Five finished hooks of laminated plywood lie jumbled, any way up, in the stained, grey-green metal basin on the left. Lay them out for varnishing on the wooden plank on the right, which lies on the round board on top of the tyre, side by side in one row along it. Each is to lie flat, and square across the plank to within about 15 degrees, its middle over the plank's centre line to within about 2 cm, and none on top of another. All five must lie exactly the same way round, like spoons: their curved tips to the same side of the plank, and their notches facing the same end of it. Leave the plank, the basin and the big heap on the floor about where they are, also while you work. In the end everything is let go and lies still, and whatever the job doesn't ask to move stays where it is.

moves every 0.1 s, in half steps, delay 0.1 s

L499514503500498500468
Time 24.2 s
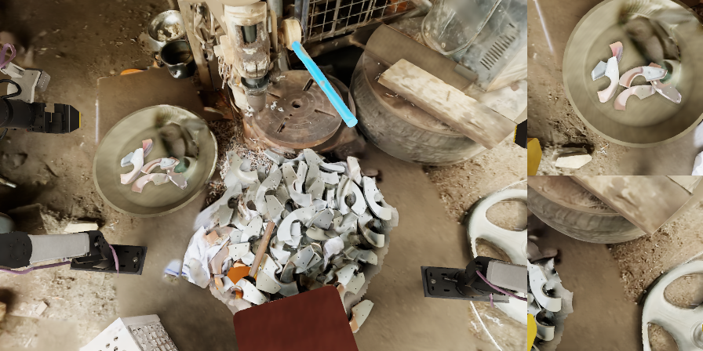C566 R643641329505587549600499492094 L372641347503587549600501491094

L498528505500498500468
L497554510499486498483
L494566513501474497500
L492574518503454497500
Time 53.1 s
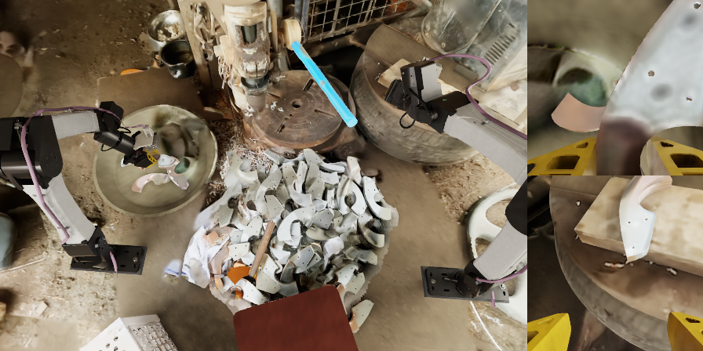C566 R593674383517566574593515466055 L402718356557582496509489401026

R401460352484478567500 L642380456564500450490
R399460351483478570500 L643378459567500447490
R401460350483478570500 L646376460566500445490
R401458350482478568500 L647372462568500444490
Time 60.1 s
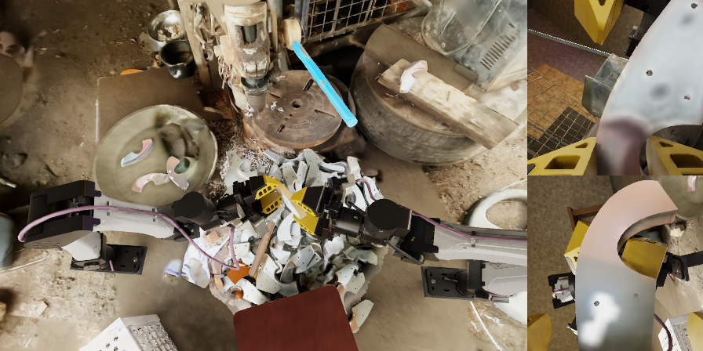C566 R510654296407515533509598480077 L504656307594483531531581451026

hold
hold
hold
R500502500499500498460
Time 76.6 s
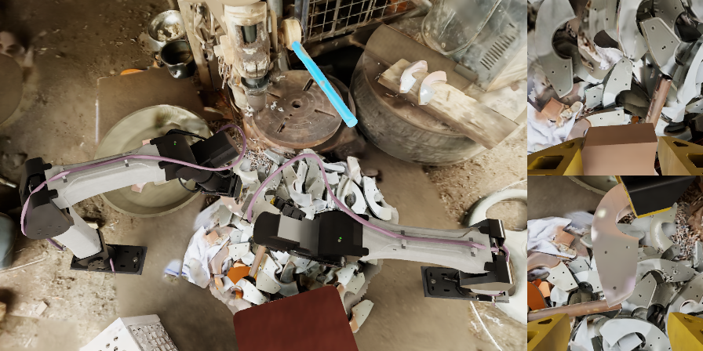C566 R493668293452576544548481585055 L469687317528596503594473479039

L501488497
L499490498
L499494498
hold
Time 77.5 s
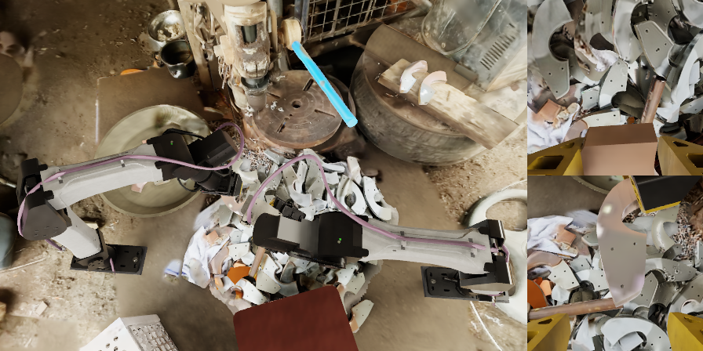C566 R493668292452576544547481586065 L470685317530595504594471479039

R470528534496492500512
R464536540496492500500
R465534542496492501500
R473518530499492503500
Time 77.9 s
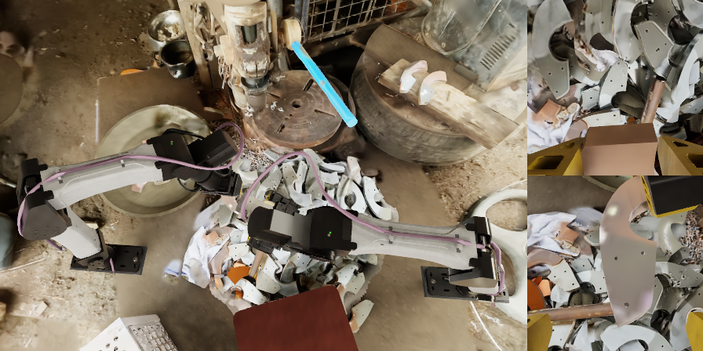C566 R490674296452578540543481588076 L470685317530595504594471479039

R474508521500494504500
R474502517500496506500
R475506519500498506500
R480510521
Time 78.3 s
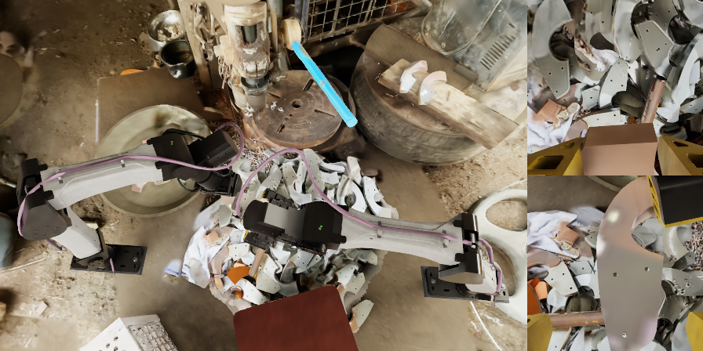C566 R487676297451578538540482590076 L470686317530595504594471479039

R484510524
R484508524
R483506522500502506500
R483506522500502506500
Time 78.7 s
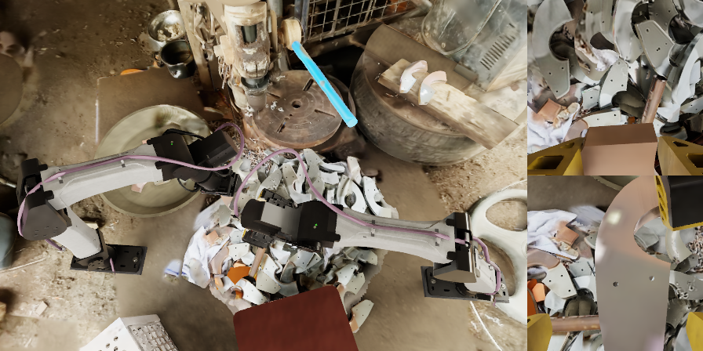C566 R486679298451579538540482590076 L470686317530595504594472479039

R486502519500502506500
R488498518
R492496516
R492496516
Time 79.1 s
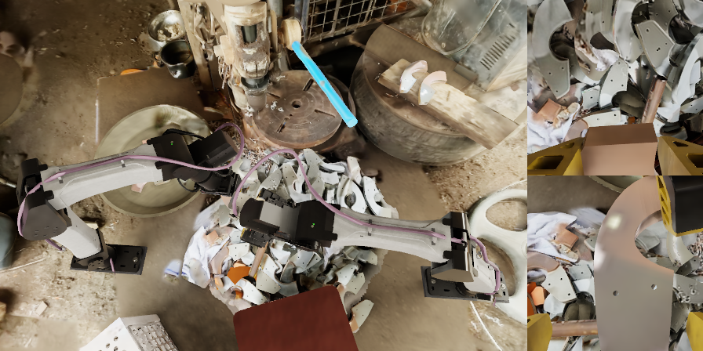C566 R485680299451578538540482590076 L470686317530595504594472479039

R493496516
R493496516
R494496513
R495498509
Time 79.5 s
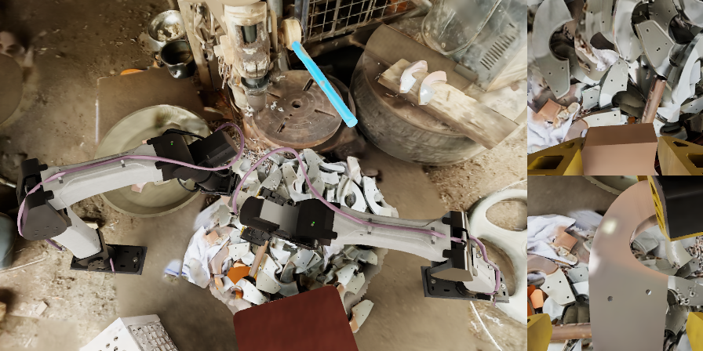C566 R485679300450578538540482590076 L470686317530595504594472479039

R497498503
hold
hold
hold
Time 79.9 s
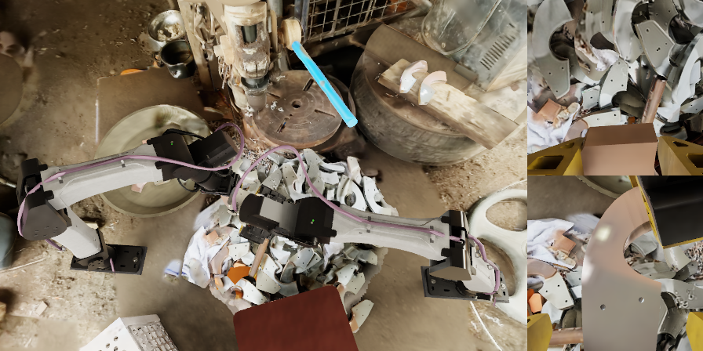C566 R484679301449577538541483590076 L470686317530595504594472479039

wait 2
R499500498499500498460
R500500500499500498460
R502502499499500498460
R505504496499500498460
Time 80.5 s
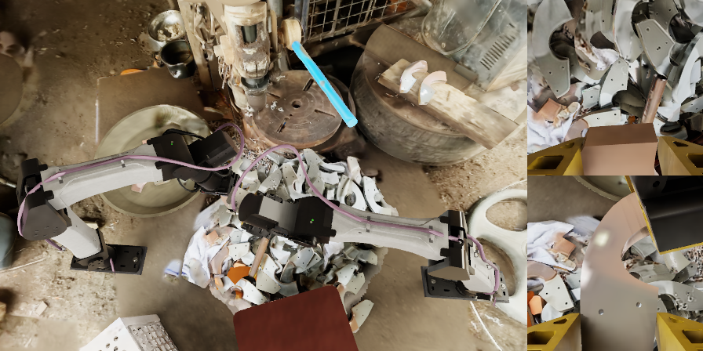C566 R484679301449577538541483589040 L469686316530595503594472479039

R505504496499500498460
R505504496499500498460
R503504497499500498460
R504504499
R504504499
R504504499
R504504499
R504504499
R504504499
R504504499
R504504499
R504502500
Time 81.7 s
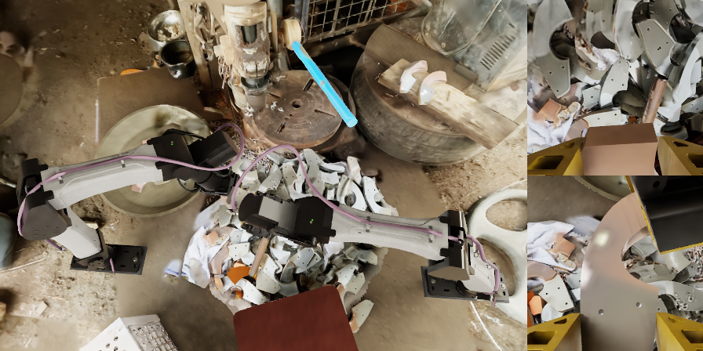C566 R484679301449577538541483589040 L469686316529595503594472479039

R506502500
R506502500
R506502498
R506502498 L503496501
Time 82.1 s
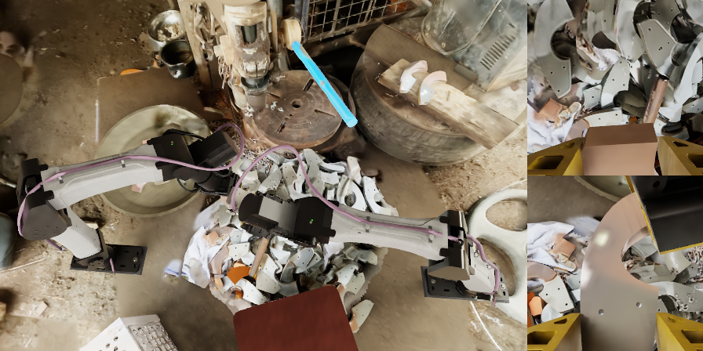C566 R483679301449577538541483589040 L469686317529596504594472479039

R506500498 L503498501
R506500500 L503498501
R506500500 L503498501
R506500500 L503496501
R506502498 L503498501
R504500499
hold
L502498499500502500524
L502498499500502500524
L502498499500502500522
R484486504504502509490
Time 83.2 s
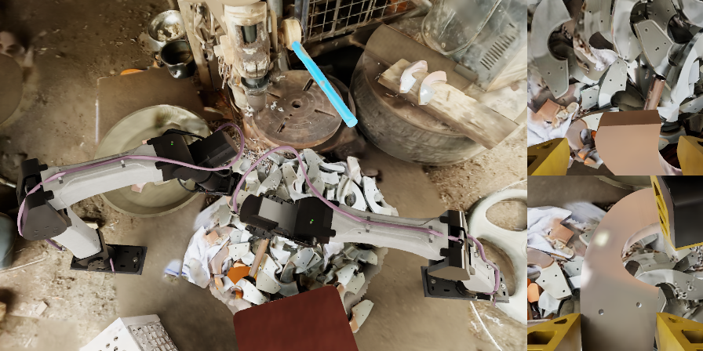C566 R487681300454581537540481590040 L470685316530595503593471479062

R477480507503502514490 L496502500
R475480508503502514490 L496504500
R478480509503502514490 L496504500
R481482506504500511490 L496504500
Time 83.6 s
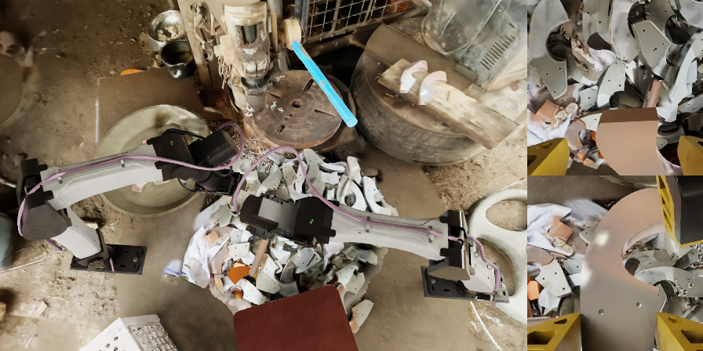C566 R486681300453580537540482590040 L470685317531595504593471479062

R484486504504500509490 L493496499
R493490503 L491488499
R506484498 L487472499
R520476490 L481458497
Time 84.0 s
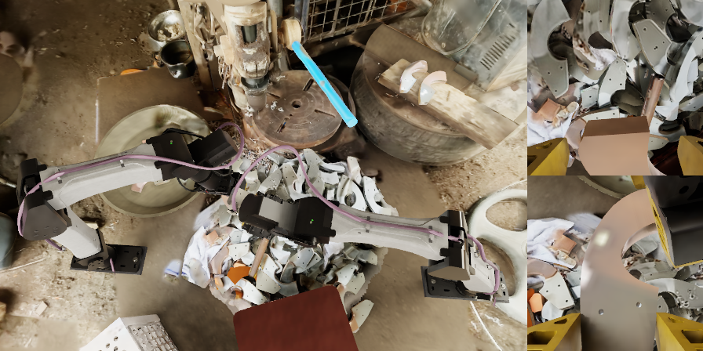C566 R484680301449577538541483590040 L470684316530595503593471478062

R551462482 L464448497
R578448473502502499490 L448440499
R615442469503510503490 L419456507503498501500
R635440467504516509490 L400474514
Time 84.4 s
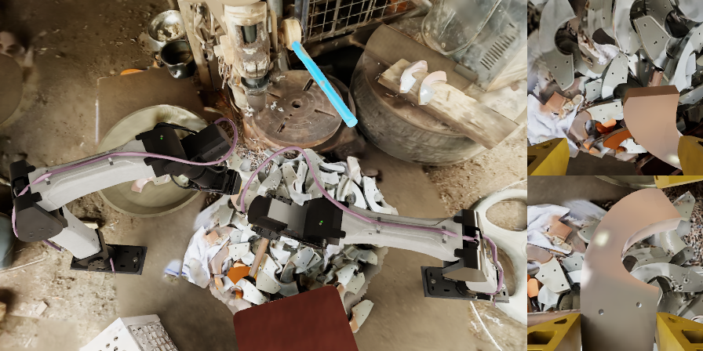C566 R494677299453579539542482589040 L465677317530595504593471478062

R657458473507530512490 L384510517506498504500
R665474481508540514490 L377538517508500510500
R667486493510550515490 L381554520511502511500
R669492501510554515490 L389554525514502507500
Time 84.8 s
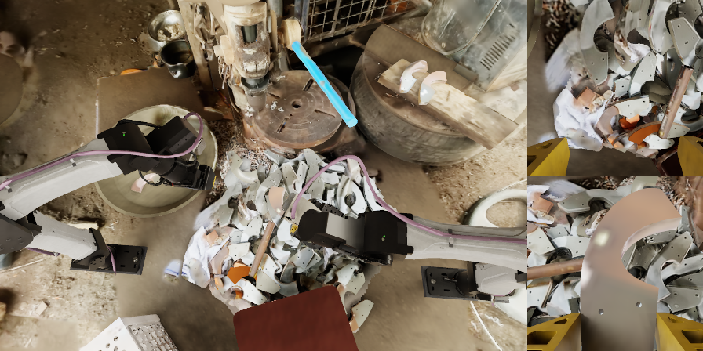C566 R518673294455576546553481582040 L448678319528596506594474479062

R671496513510558515490 L392552533517502506500
R677498521512560513490 L395552534519502505500
R682500534511560511490 L398554535519504505500
R688506543511560506490 L397556533518504508500
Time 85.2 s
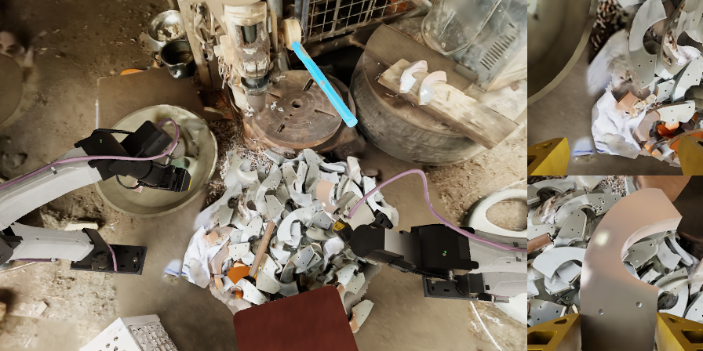C566 R544672295463571560575484565040 L430687322524596511595478480062

R688512560510560504490 L397558533517504510500
R688514575512562502490 L397558533517506510500
R679516591510560498490 L394558532517506510500
R669514598509556496490 L396558531515508511500
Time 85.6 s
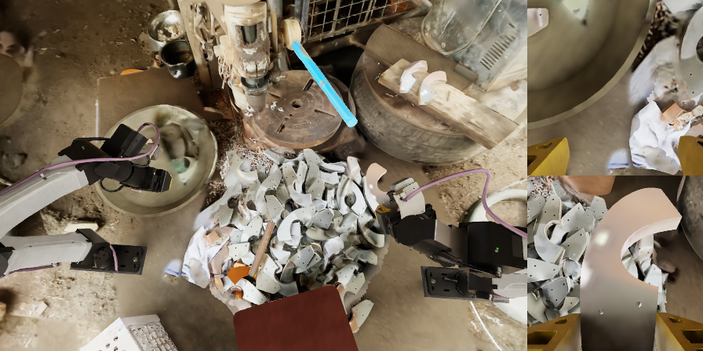C566 R571671305477565572592490538040 L413696327520597516597484480062

R653514611507552497490 L396558531515508511500
R633514615506546498490 L398560530514510514500
R608512623504538500490 L400560530512510514500
R591512629505534502490 L402560529512512514500
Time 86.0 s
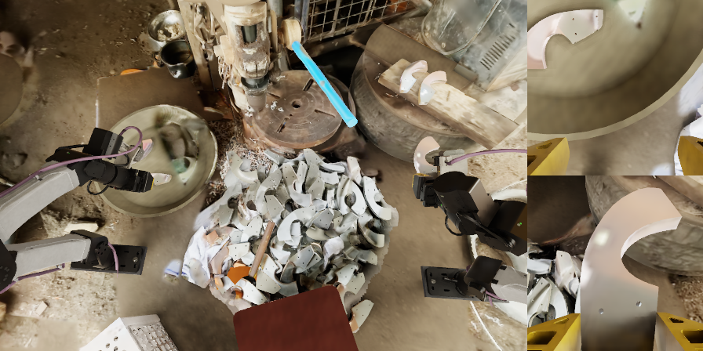C566 R599672324505561579600491501040 L395705331514597521598490481062

R578510639507532506490 L406560529510512513500
R570506646507532508490 L409560526507512512500
R562490654513532510490 L422556525508512510500
R560472659520532511490 L432554523508510510500
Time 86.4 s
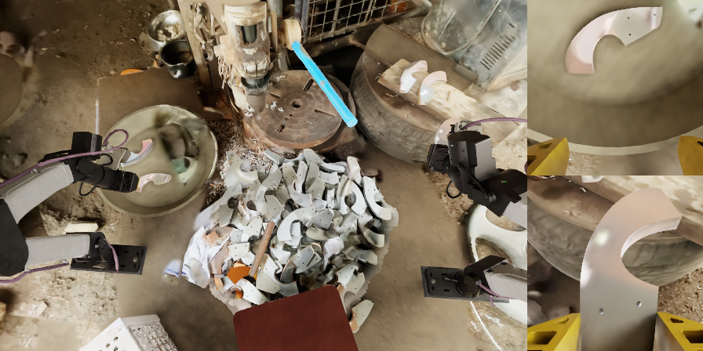C566 R616677345524563574597491476040 L379713335508597522598497481062

R553474647519526510490 L447552519507510506500
R551486631515520509490 L458550519506508504500
R540500600509512507490 L472546516505508502500
R534510583507506506490 L486544512506506500500
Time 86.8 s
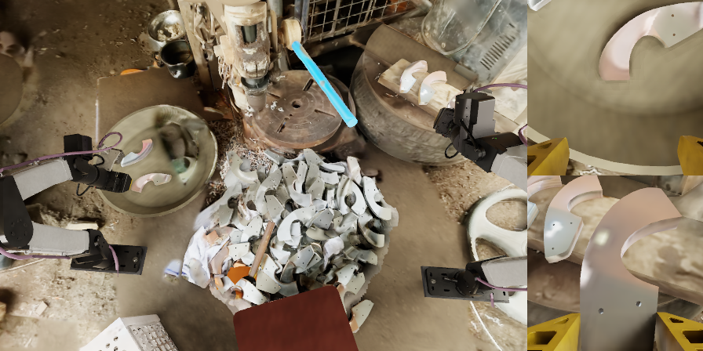C566 R626676368534559573592496460040 L370721338504597523598501478062

R517518553 L497536508506504498500
R507524534 L501530504
R498516516 L503520501
R497508510 L503516497
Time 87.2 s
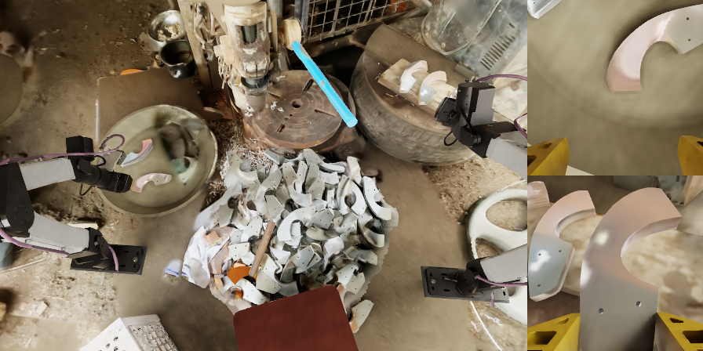C566 R629678376535558574590500457040 L369725341504597525597502476062

R500510504 L503512492
R501512502 L504512488
R500514500 L505512485
R502514499495498498490 L505514485
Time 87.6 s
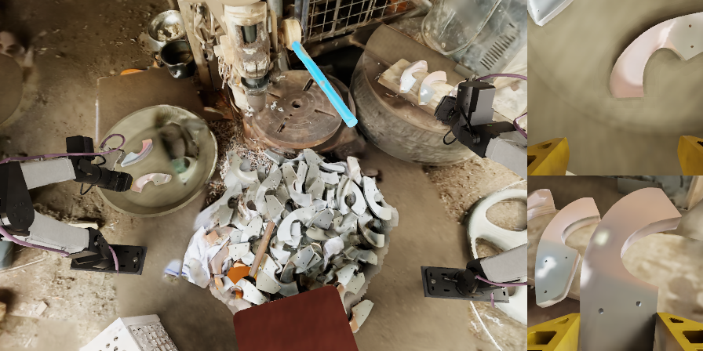C566 R629678377535557575590501457040 L369726341504596526597503476062

R502514499495498498490 L503512486
R501512497 L501506493
R501508497
R499504498
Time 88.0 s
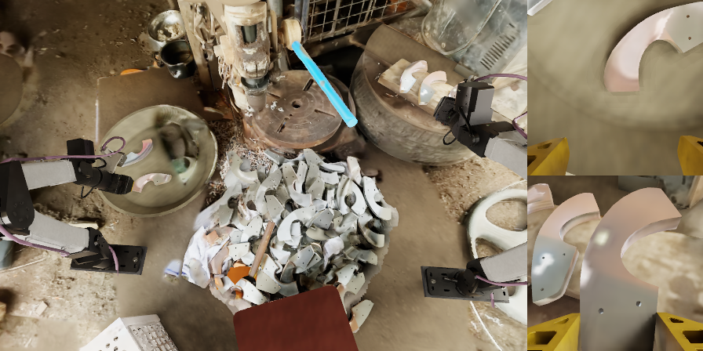C566 R629679377534558574591500458040 L369727340505597525597501476062

R501504497
R501504497
R501504497
R499504498
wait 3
R501504502 L500506500
R504508505 L501512502
R506508510 L501516504
R508506514 L502518506
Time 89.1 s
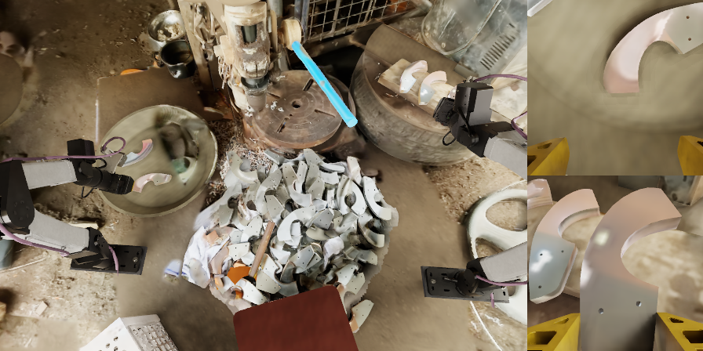C566 R629680377534559573591499458040 L369728340506597525597500476062

R507500517 L502518510501500502500
R502492516 L502514510
R501488519507498501490 L502514510
R503484523509498501490 L502514510
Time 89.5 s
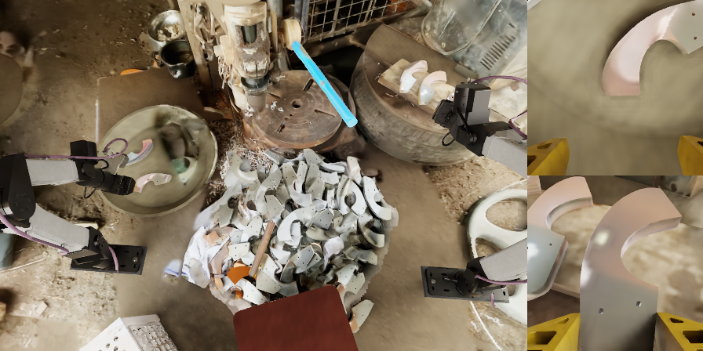C566 R631684377535560572591497458040 L369731340506597524597500476062

R503486525509498501490 L502518510
R503486525507498501490 L503520507501500504500
R502486527507498501490 L504518509
R502484527509498501490 L502518510
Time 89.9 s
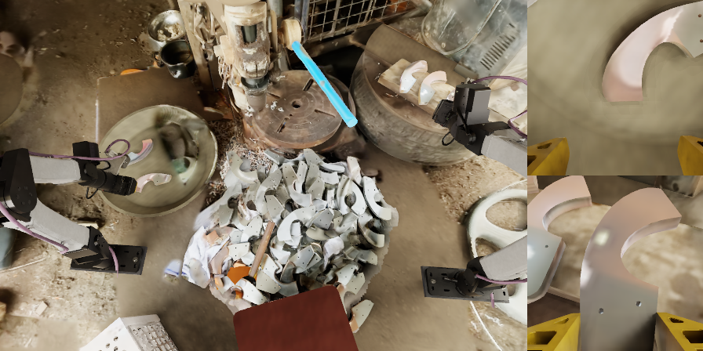C566 R632686379535561571591497458040 L369734340506597525597500476062

R504478531511500500490 L501516513
R504476531511500500490 L500518511502498506500
R504474531511500500490 L500518511502498506500
R504474531511498500490 L500518511502500506500
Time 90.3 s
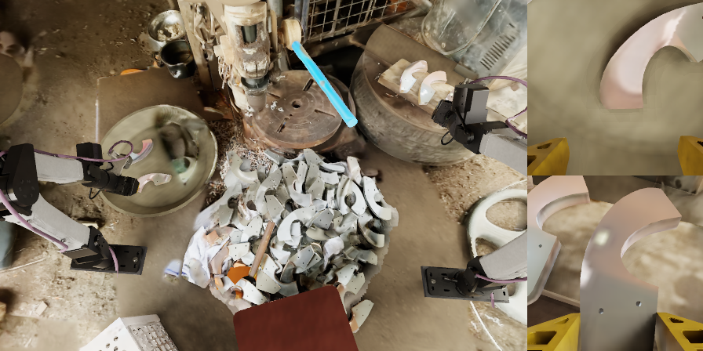C566 R632687380535561571591497458040 L370736341506597525597500477062

R504476531511498500490 L500518511
R503474529511498500490 L499514509
R500478528509500501490 L499514509
R500478528509500501490 L499516509
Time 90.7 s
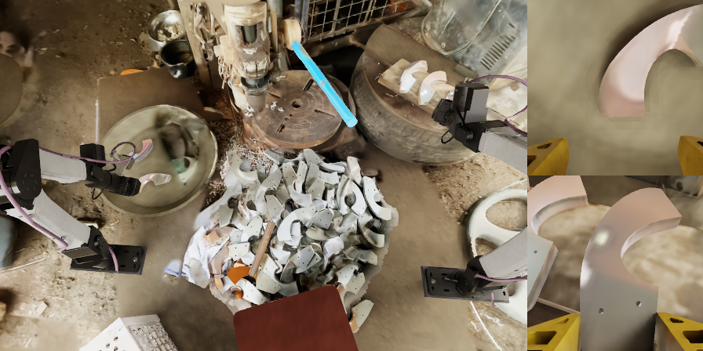C566 R633688382535561571591497459040 L370739342505597525597501476062

R500480528511500500490 L501518508
R502482527511500500490 L502518510
R504482526511498500490 L500518511502498506500
R504484526509498501490 L499518513502498506500
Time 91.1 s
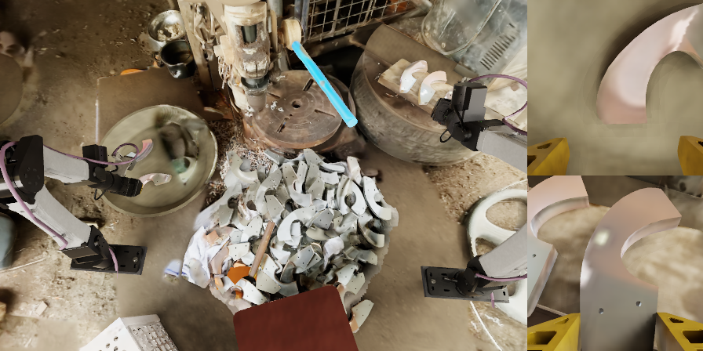C566 R633689383535560572591497459040 L370741342505597525597501476062

R504484526509498501490 L499518513502498506500
R502486525509500501490 L499518513502500506500
R500484528510500503490 L498516516502500506500
R500480526512500502490 L498512516502500506500
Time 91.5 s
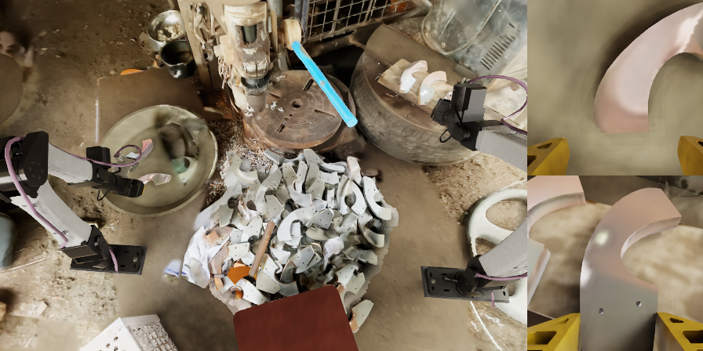C566 R634692384535561571591496459040 L370745343504597524597501477062

R502480525512500502490 L499510518504500505500
R501482523512500502490 L497510520504500505500
R500490522509500501490 L498512522504500505500
R499496518509498501490 L497514520
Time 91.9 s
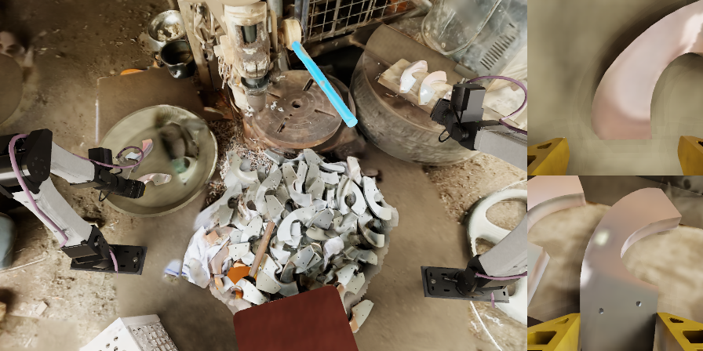C566 R635692385535560572591497459040 L370747343504597524597502477062

R500498515509498501490 L498512522504500505500
R499502513507498501490 L498512522504500505500
R500508511 L498512522504500505500
R501506508 L498514522504498505500
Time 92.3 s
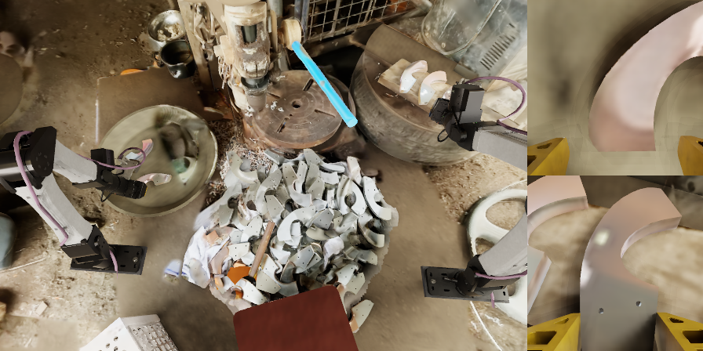C566 R635693387534558574591498459040 L370749343504597524597502476062

R500504504 L498514522504498505500
R499504503 L498512522
L497508520
L497502519
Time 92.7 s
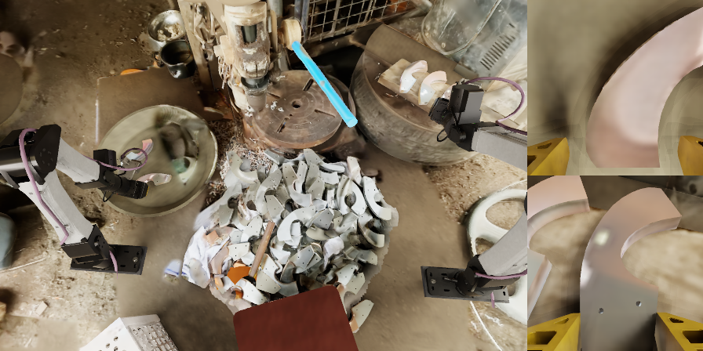C566 R635693387534557574591499459040 L370752344504597524597502477062

L498500516
L497500514
L499500513
L499500513
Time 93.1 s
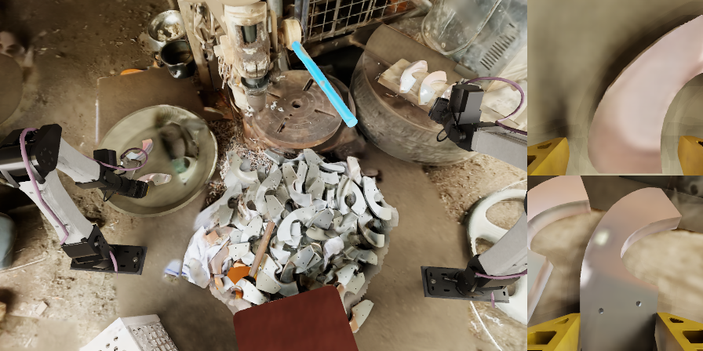C566 R634693388534557575591499459040 L370752345503597525597502477062

L498500512
L499502507
hold
hold
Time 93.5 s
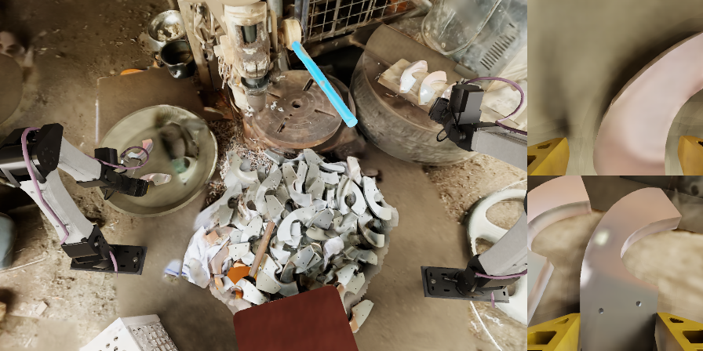C566 R634693388534557575591499459040 L370752346502597526597504477062

hold
hold
hold
R501502497497500499518 L500498500500502500460
R501502497497500499518 L500498500500502500460
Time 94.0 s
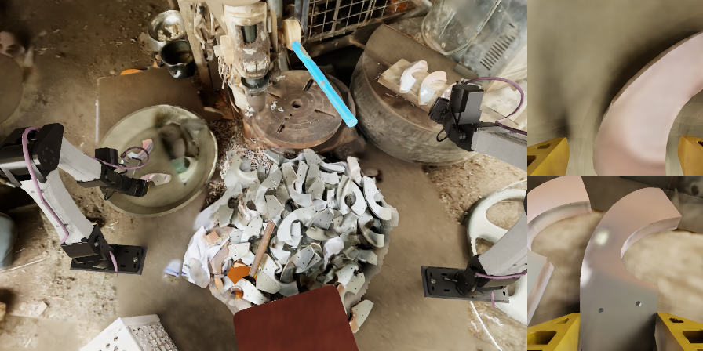C566 R634693388534557575591499459040 L370752346502597526597504477053

R501502497497500499517 L500498500500500500460
L500498500499500498462
L500498500500502500462
L500498500500502500462
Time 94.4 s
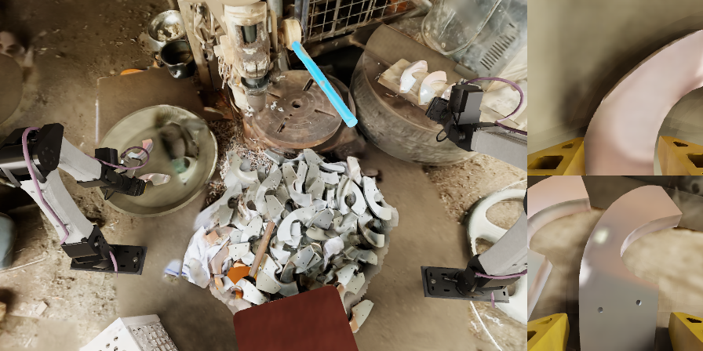C566 R634694388534557575591499459056 L370752346502597526597504477039

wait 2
R497484493 L502490499
R494472485 L502480499
R481448469 L502462499
R470424454 L501448502
R440404436505500507500 L503436501
R410396422506498515500 L505432496
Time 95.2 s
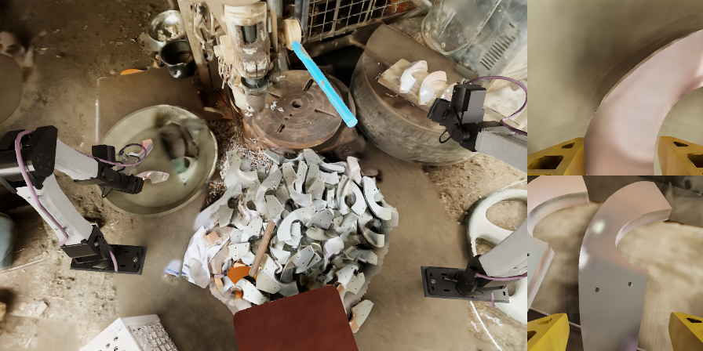C566 R631687382533560573592497461057 L370745347501596527597505477039

R385412406504496531500 L513422490499502496490
R374430398498494544500 L522414489500502496490
R372450392494492554500 L541406490509508490490
R368460392491488562500 L558404489513512484490
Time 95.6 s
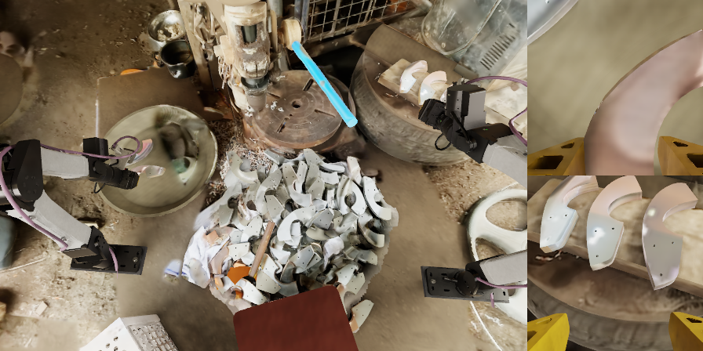C566 R614675370521562576594510466057 L371734347502596529597506476039

R361466392488486565500 L579408487523518476490
R358466394489486569500 L595416479526522468490
R353464393489486569500 L612422472533528463490
R354460395490486571500 L624418476537532459490
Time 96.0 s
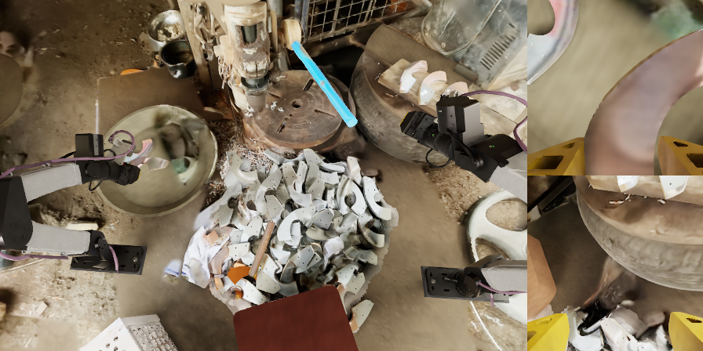C566 R592669355494568573590535474057 L382718348514589543594502466039

R355456397490486571500 L633412481545534456490
R356452399491488573500 L637404488550534454490
R356450401489488574500 L638398489552534453490
R353444404491488575500 L638392489554532452490
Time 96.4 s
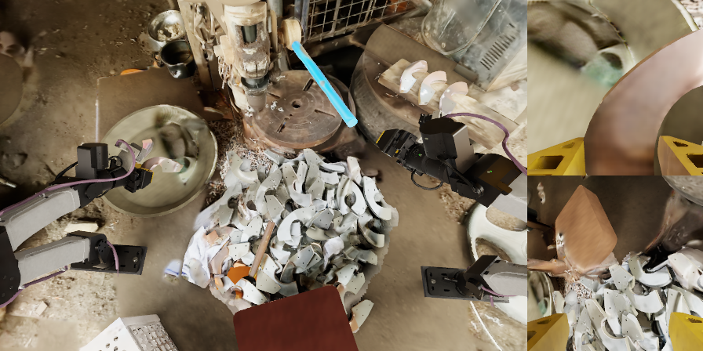C566 R567665335463566566576562480057 L405704342542572556583495445039

R354436410492488577500 L635388487558532451490
R352428411495488578500 L631382482560530450490
R351422414495488579500 L626374475561530449490
R349418414494488582500 L621364473563528447490
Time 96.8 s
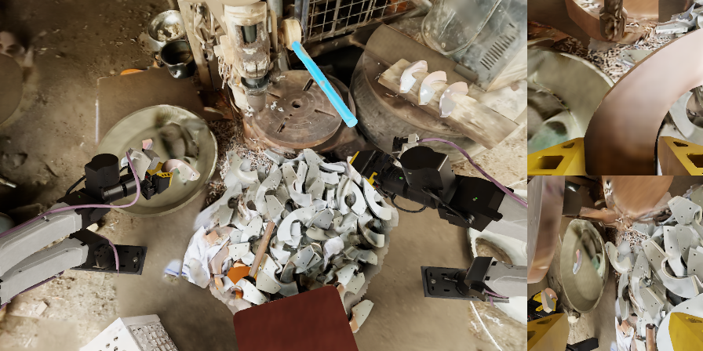C566 R547661321441557558559579482057 L423694336563551558570494429039

R348420417494488582500 L614354467566526445490
R349422419492490581500 L609350460566524443490
R352418422493492578500 L600348455564522444490
R357410424494492576500 L593346452563522442490
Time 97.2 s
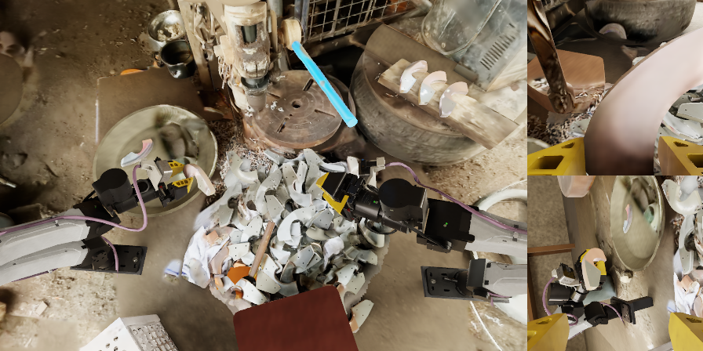C566 R524657306421538548534592483057 L444681328583523551553502415039

R369406437497496566500 L582348456554514448490
R378392448498500559500 L574350459548510453490
R395392469501504549500 L567356479537502459490
R412406484501504540500 L562374499527496465490
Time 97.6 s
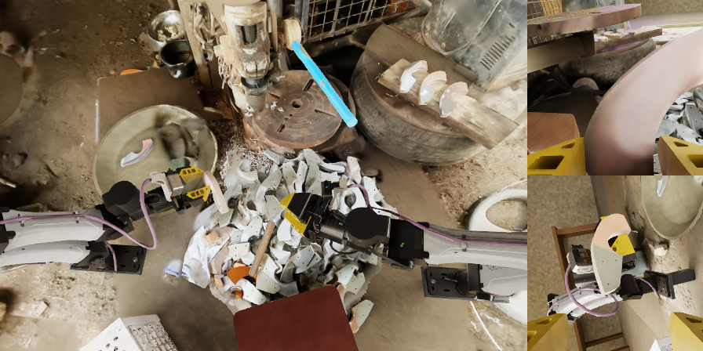C566 R500653294412521542514597481057 L461666317592498540540512409039

R438430501500506528500 L545412514517492474490
R454450508500504522500 L532440520511492480490
R473456502500502517500 L513454516508494484490
R485458500500502517500 L504456509508494484490
